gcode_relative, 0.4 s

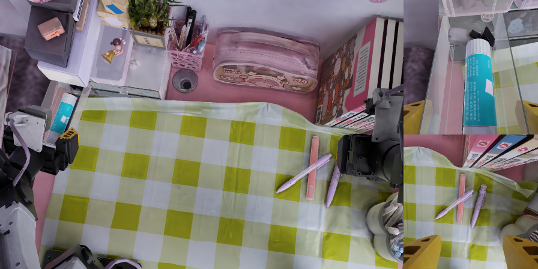R 277 -232 238, 30 3 -95, 9 -100 0, 52. L 273 342 89, 80 -12 -58, -14 -99 2, 71. Camera 106 16 955, 22 3 -97, 14 -99 0

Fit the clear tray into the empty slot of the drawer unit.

T1 G91 G1 X0.0 Y0.0 Z0.0 A0.0 B0.0 C0.0 S53.1
T2 G91 G1 X1.1 Y-5.6 Z-0.4 A0.3 B0.0 C-0.1 S59.9
